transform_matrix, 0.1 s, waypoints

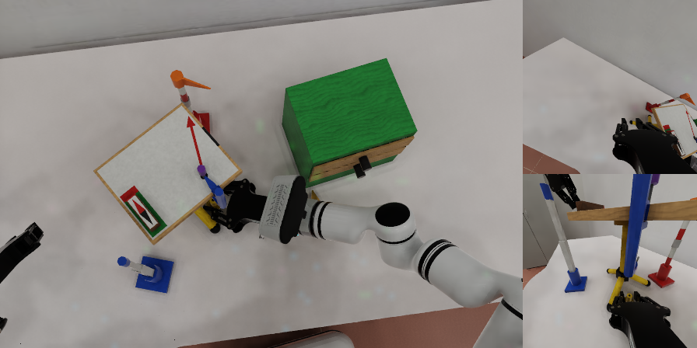R 383 47 25, 44 74 -50, 86 -52 0, 28. L 341 296 231, 52 -8 -85, 30 -92 27, 27. Camera 171 13 935, 25 -6 -97, -23 -97 0
right matrix: 0.262 0.857 0.444 0.383 0.427 -0.515 0.743 0.047 0.865 -0.005 -0.501 0.025; gripper: 0.028
left matrix: 0.800 0.299 0.520 0.341 0.395 -0.915 -0.082 0.296 0.452 0.271 -0.850 0.231; gripper: 0.027

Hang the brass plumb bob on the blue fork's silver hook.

right matrix: 0.264 0.855 0.446 0.383 0.429 -0.518 0.740 0.047 0.864 -0.004 -0.504 0.025; gripper: 0.029
left matrix: 0.797 0.302 0.522 0.342 0.398 -0.914 -0.079 0.296 0.453 0.271 -0.849 0.231
